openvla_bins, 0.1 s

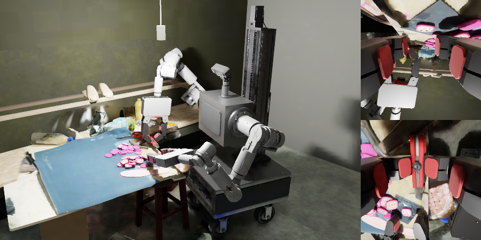R -173 134 2006, -11 95 29, 90 -3 43, 3. L -137 198 1822, -49 2 87, -86 17 -48, 73. Base. Camera 855, 0 -94 -34

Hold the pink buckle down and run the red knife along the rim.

128 128 128 128 128 128 0 128 128 128 129 127 128 173 128 128 128
